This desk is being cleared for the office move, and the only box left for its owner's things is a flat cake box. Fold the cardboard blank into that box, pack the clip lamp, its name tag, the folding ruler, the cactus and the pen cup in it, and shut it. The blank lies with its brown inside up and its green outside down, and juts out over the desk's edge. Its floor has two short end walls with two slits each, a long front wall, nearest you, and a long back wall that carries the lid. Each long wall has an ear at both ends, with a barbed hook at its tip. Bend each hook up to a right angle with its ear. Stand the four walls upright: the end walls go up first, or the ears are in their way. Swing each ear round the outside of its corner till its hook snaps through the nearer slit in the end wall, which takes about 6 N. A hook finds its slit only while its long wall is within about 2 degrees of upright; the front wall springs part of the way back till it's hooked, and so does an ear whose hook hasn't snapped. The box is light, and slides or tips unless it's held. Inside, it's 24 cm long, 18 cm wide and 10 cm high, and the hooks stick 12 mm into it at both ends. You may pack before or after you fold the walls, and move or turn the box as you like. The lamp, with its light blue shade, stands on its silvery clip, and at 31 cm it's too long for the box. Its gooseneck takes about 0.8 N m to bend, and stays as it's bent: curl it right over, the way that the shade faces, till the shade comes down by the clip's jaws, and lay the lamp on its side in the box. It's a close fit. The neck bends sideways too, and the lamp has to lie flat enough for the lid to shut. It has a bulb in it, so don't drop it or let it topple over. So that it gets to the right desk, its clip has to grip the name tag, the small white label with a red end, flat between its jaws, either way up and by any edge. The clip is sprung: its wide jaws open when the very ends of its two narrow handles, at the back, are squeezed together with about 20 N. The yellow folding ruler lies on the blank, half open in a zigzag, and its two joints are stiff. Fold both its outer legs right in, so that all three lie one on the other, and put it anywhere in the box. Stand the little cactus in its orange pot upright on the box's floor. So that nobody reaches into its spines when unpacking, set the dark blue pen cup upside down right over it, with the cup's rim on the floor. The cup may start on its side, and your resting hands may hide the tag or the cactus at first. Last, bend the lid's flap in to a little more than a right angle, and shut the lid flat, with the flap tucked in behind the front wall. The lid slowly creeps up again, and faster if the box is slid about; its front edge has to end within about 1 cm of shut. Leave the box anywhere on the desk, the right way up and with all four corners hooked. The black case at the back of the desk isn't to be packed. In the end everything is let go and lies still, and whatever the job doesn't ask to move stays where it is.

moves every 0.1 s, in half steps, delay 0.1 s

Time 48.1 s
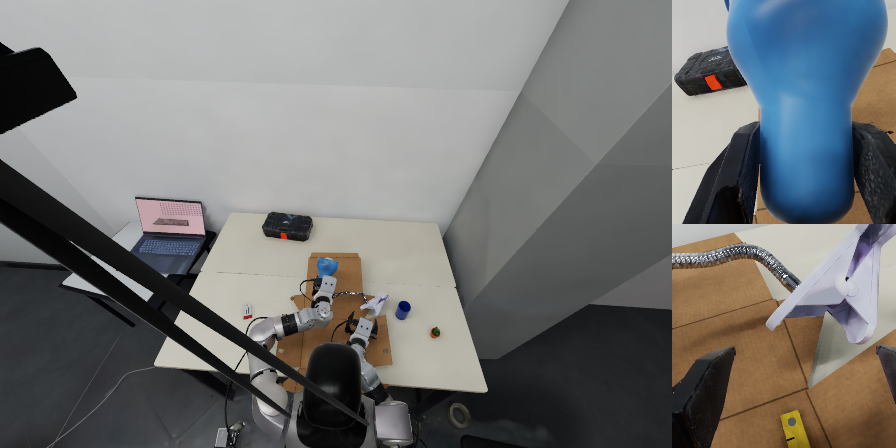C546 R530736355527526593593516468082e545731274 L491712384498527596596529494045e447691320

R497502488505504550500
R497502488503502550500
R497500492502500534500
R494498496503500520500
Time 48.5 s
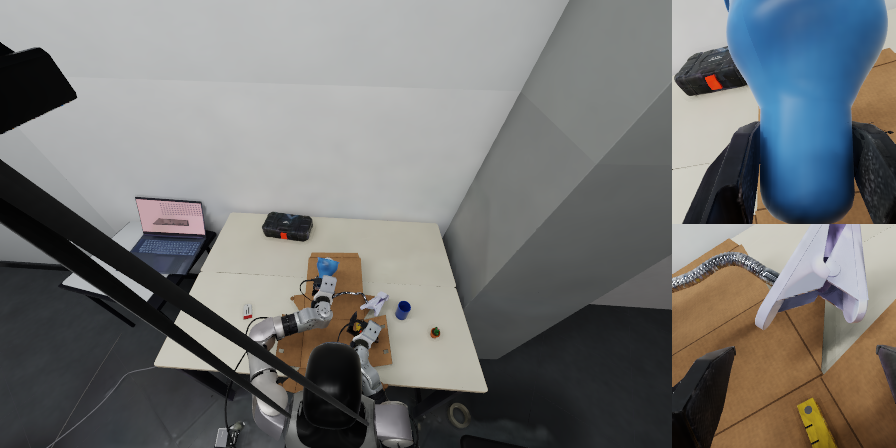C546 R531737354522531592585541466082e543732269 L491712384498527596596529494045e447691320

R492498497503498508500
R492500497
R492502495
R492502495
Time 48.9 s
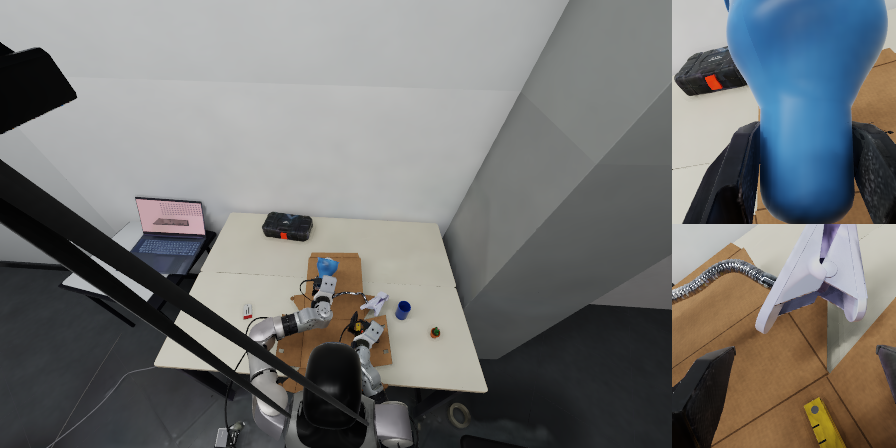C546 R531736354521531593582545466082e543732269 L491712384498527596596529494045e447691320

R492500497
R494498498
R494500498
hold
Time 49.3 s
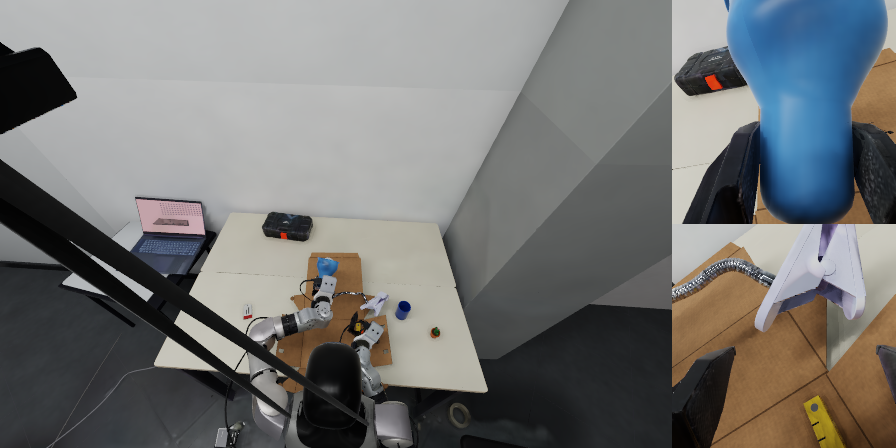C546 R530736353521531593582546466082e543732268 L491712384498527596596529494045e447691320

hold
hold
hold
R511502513498502498500
R522504527498502496500
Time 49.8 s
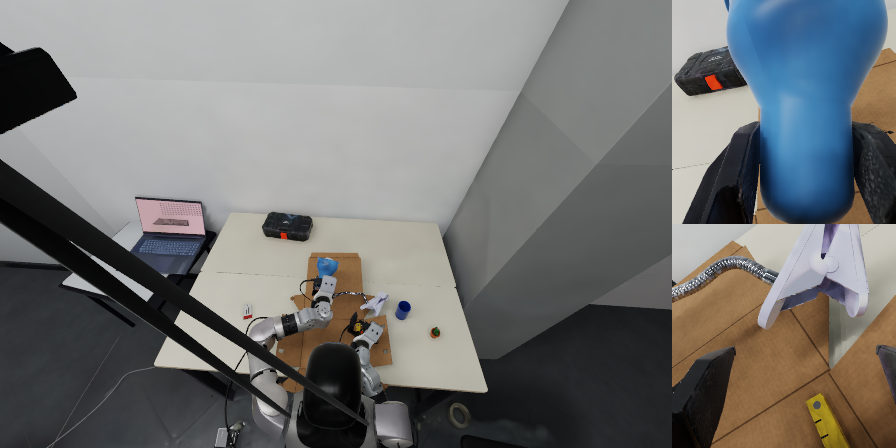C546 R530736353520531593582546467082e543732269 L491712384498527596596529494045e447691320

R520504525498502494500
R518510523
R514510523
R511506519
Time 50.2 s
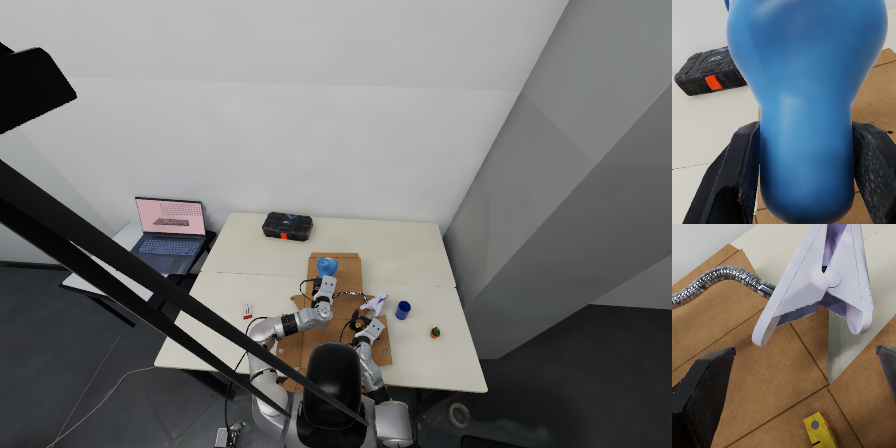C546 R532737357521531593583544466082e543731272 L491712384498527596596529494045e447691320

R511506519
R509504517
R509504519
R509504517
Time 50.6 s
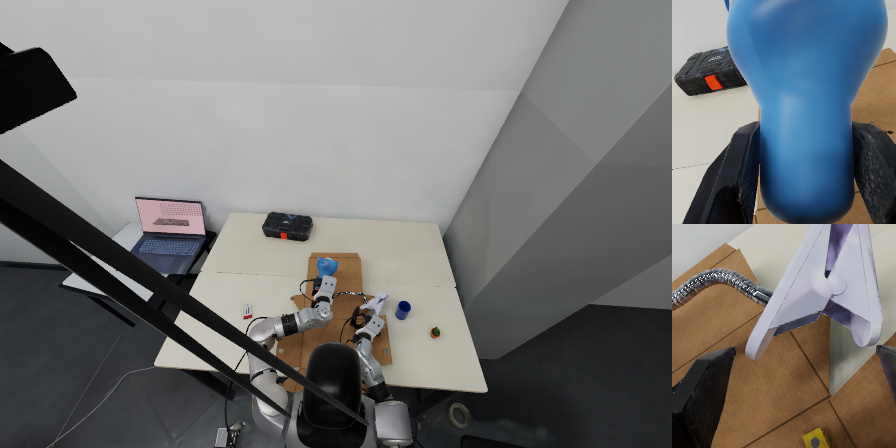C546 R533738360521532592583544466082e543731274 L491712384498527596596529494045e447691320

R509504519
R507504520
R507502516
R507500510
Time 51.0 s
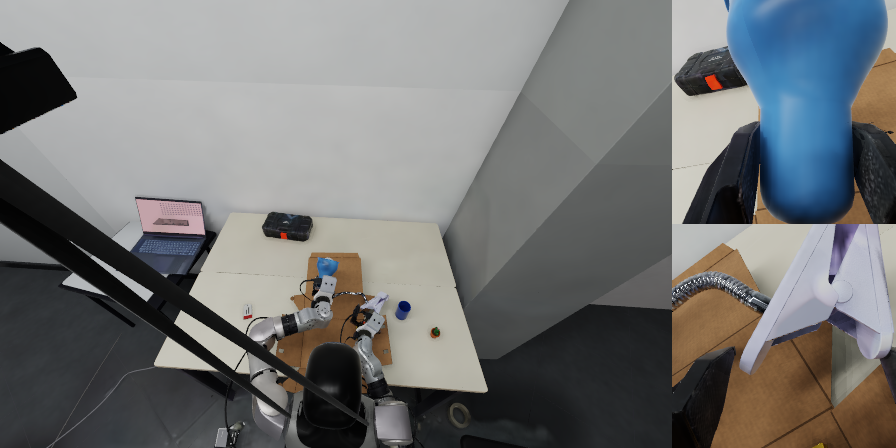C546 R533739363521532592583544466082e543731276 L491712384498527596596529494045e447691320

R506498506
R504496504
R504496504
R504496504
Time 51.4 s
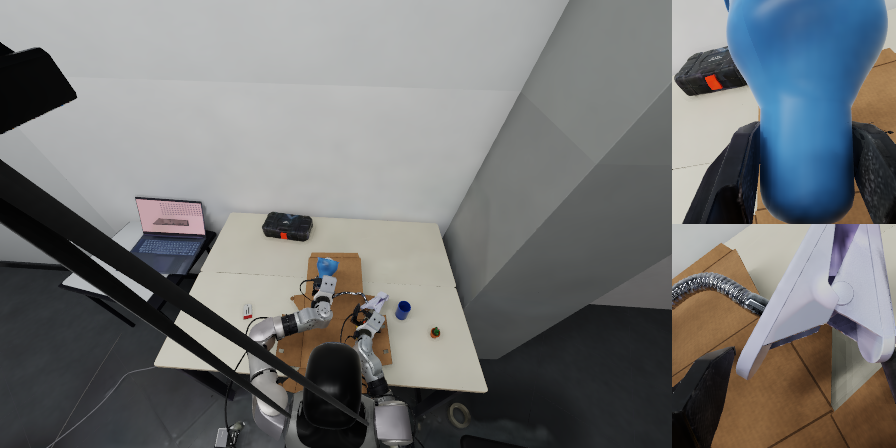C546 R534739364521532592583544466082e543731277 L491712384498527596596529494045e447691320

hold
hold
hold
hold
R500500500500500500460
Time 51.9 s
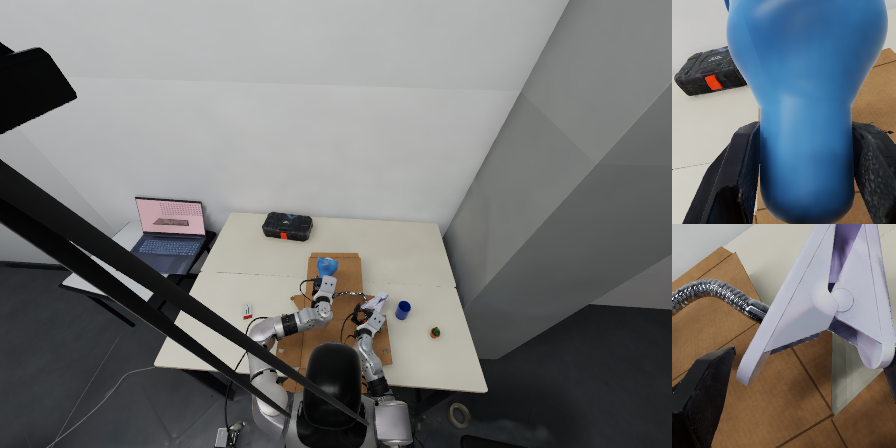C546 R534739364522531592583544466082e543731277 L491712384498527596596529494045e447691320

R500500500500500500460
R498500500500498500460
R498500498500498500460
R496500498500498500460
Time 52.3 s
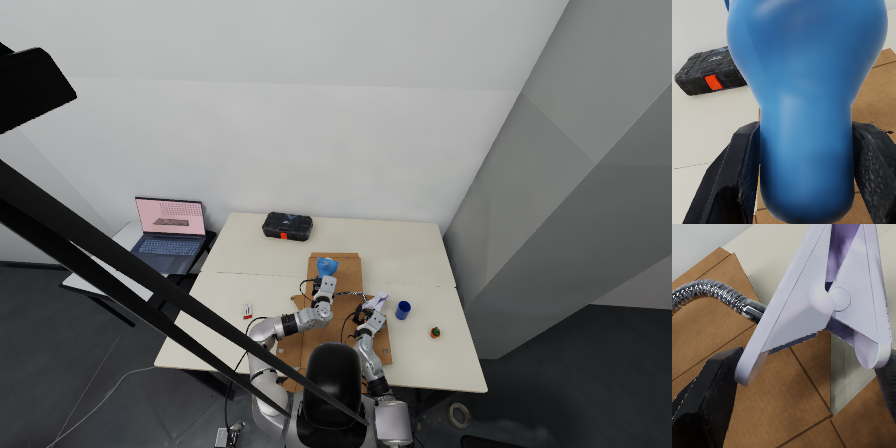C546 R534739364522532592583544465072e543731277 L491712384498527596596529494045e447691320

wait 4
R489502493498490496490 L489506491494504506490
R481506483497480492490 L481510481491508511490
R472508478497472490490 L474518472485512515490
R472510478497470488490 L476522468483516515490
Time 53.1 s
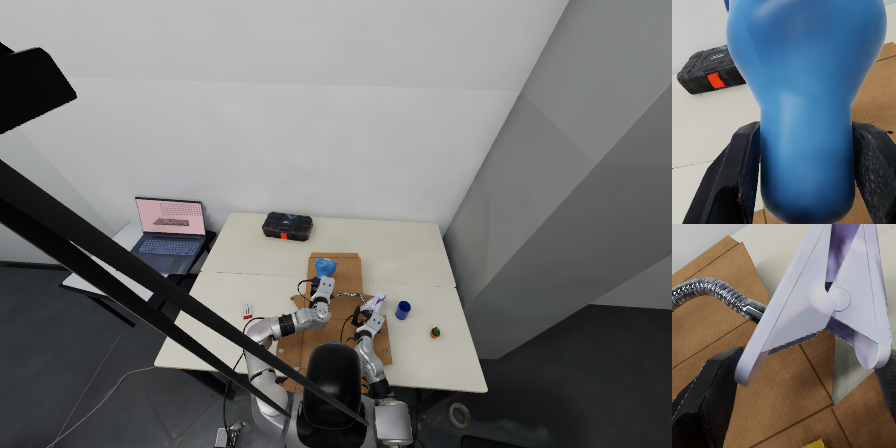C546 R532740362515532593586542471072e545731275 L489712383498529596595531492045e445690319

R474510478497470486490 L480528465481518515490
R476510478495472486490 L483532463481520517490
R478510477495472486490 L485536461479520515490
R478510477495472486490 L485538459479520515490
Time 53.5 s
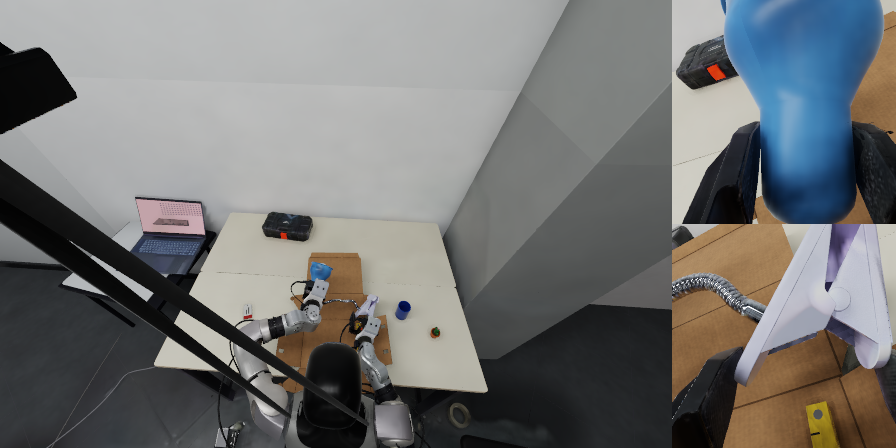C546 R527741358500534594592536487072e550730272 L483713379503536593592537483045e438687316

R478510477497472486490 L487540459479522515490
R481510479497472486490 L489542457479522513490
R481508479497472486490 L489544457477522514490e474502478
R483508479497472486490 L491544455477522514490e476502478
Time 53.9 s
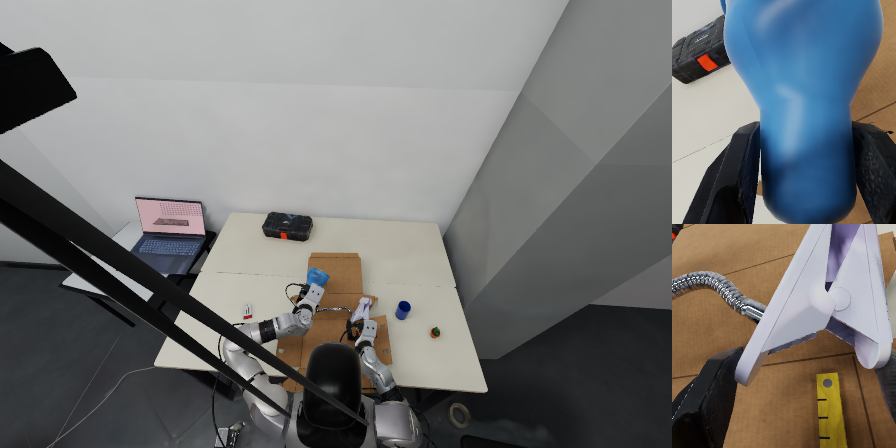C546 R523743353486536592596529503072e555728271 L479717373508543590587541472045e433684312

R483504481497474488490 L493540456479524511490
R483502483499474488490 L493534456481524511490
R485504483497472488490 L493538454479524509490
R487502483499472488490 L493540454479524509490
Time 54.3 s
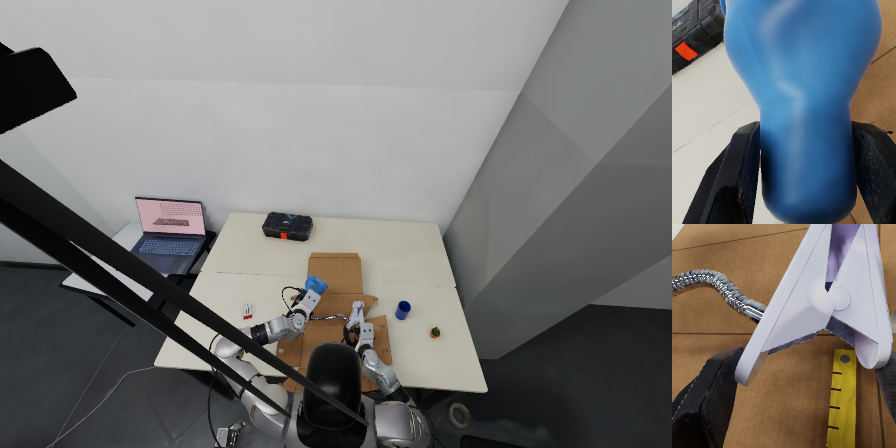C546 R519745349471540587595522521072e561725271 L476722367515553584580543458045e428683307

R487504485497472486490 L493544452478522507490
R487504487499474486490 L491546451479522509490
R489502487499474486490 L491546451479524509490
R489504487499474488490 L491544451480524507490
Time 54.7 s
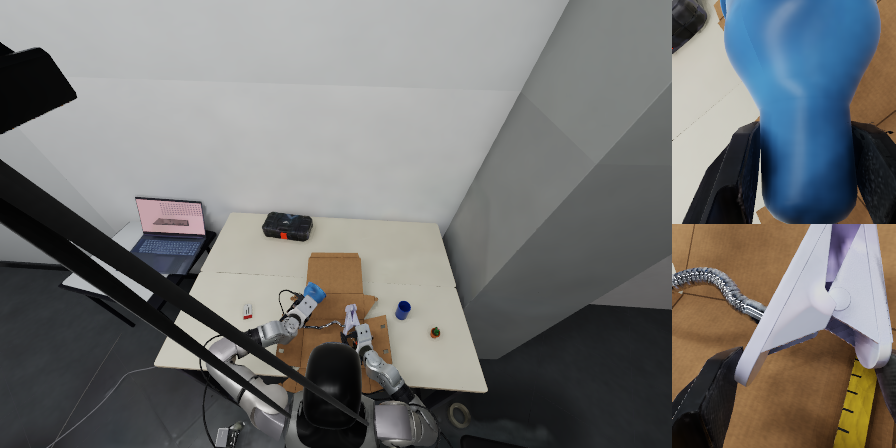C546 R516746345460544581592517536072e565723273 L474725362521559578575542448045e425682304

R491504487497474488490 L493544450480524507490
R491504489497474488490 L493542450482522507490
R491502489499474486490 L495540450482524505490
R489502489499474486490 L495540450482524505490
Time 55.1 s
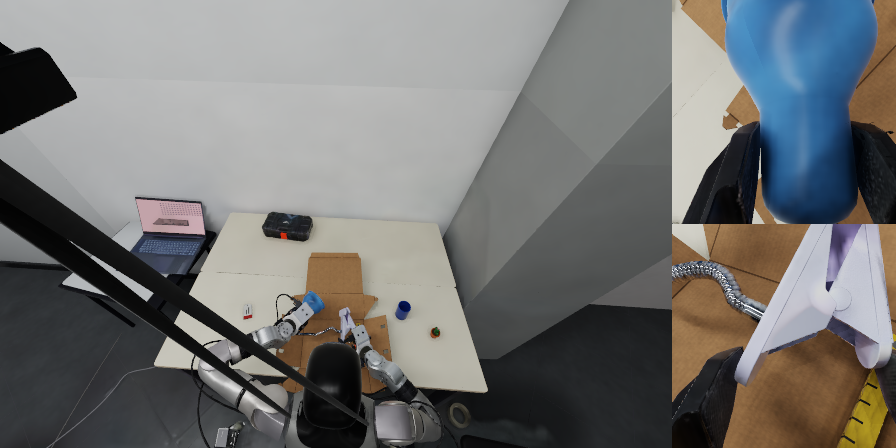C546 R513747342450549572585511551072e568720275 L472730355528566570566539436046e423680299

R491502491499474488490 L495540452482524503490
R491502491497474488490 L497540450482524503490
R491500493497474488490 L497538450484524503490
R490500495499474488490 L497538450484524503490
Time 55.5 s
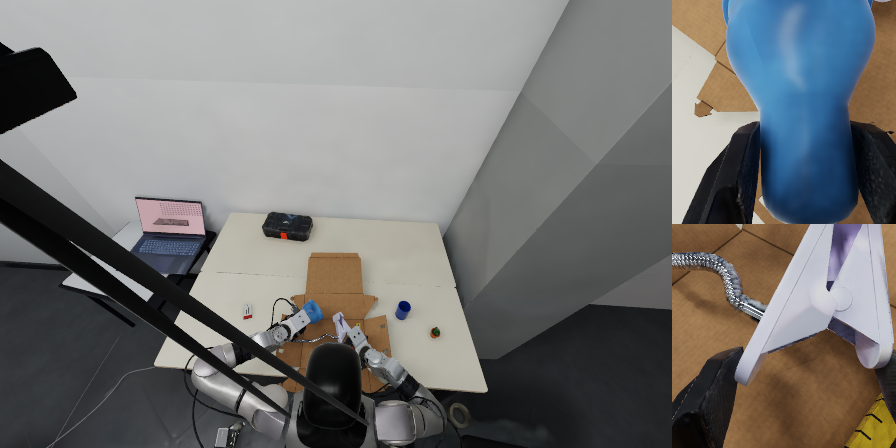C546 R511748338442555561575507565072e570717279 L471734349535571562557536426046e421679295

R492500495499474490490 L499538450486524501490
R489500491497472490490 L497536452486522501490
R493508492498480494490 L497532462492508503490
R498516498498490498490 L496532472494496504490
